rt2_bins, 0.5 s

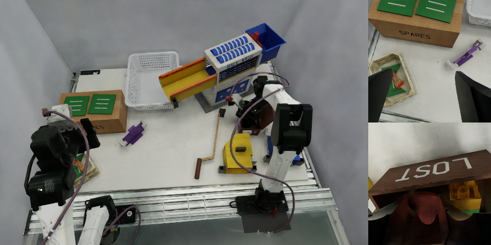R 363 -316 39, 5 34 -94, 91 -40 -10, 37. L 212 335 304, 90 14 -42, 15 -99 -1, 82. Camera -141 10 932, 51 -3 -86, -7 -100 -1

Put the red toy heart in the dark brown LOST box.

0 128 128 128 128 128 128 160 128 128 128 128 128 128 1
